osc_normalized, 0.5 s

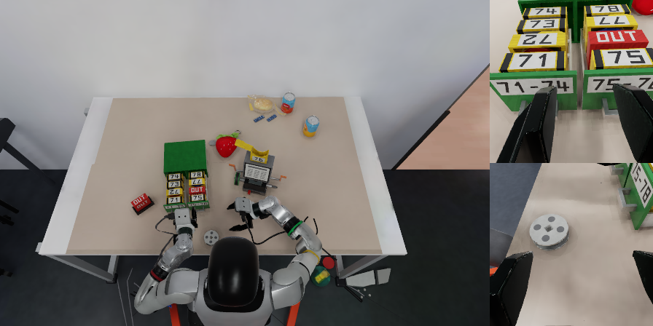R 260 34 76, -17 86 -49, 98 17 -6, 79. L 286 201 78, 92 16 -36, 17 -99 -1, 43. Camera -108 -15 1107, 51 1 -86, 5 -100 2

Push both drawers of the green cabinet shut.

[0.000, 0.000, 0.000, 0.000, 0.000, 0.000, -0.90, -0.021, 0.007, -0.081, -0.024, 0.017, -0.010, 0.26]
